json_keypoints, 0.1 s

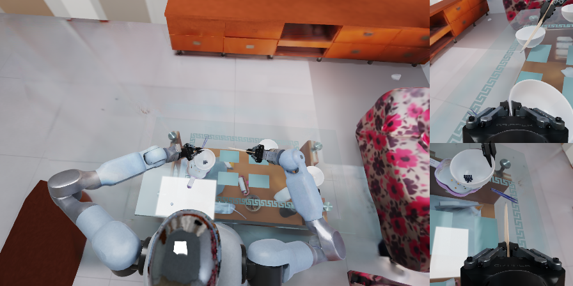R 516 -200 161, 41 55 -73, 90 -10 43, 5. L 517 38 127, 43 -68 -59, -90 -39 -20, 7. Camera 46 -43 1226, 43 1 -90, 8 -100 2
{"right": {"points": [467.8, -266.5, 248.5, 505.2, -198.8, 155.8, 527.8, -201.3, 166.6]}, "left": {"points": [465.1, 119.8, 197.9, 505.0, 32.7, 124.5, 529.1, 43.2, 130.0]}}

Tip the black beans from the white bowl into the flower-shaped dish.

{"right": {"points": [468.0, -266.5, 248.5, 507.8, -199.1, 157.1, 525.7, -201.0, 165.6]}, "left": {"points": [481.1, 156.5, 201.2, 528.5, 71.5, 130.2, 546.2, 79.2, 135.6]}}
